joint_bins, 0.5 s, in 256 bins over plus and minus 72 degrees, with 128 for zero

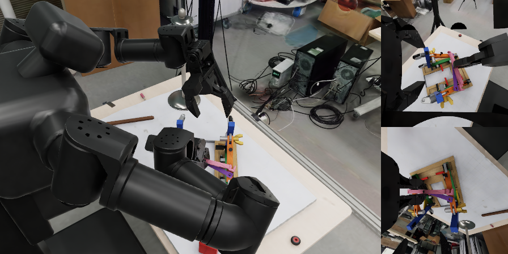R joints -67 -50 109 -140 32 62 47, 389 -64 129, 49 22 -84, 66 54 53, 14. L joints -61 31 -62 -91 -25 -6 -82, 490 21 195, 16 -30 -94, -50 79 -34, 108. Camera -52 -630 977, 40 59 -70, 83 -56 0

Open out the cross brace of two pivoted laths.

128 128 130 128 131 128 128 0 128 128 128 128 128 128 128 255
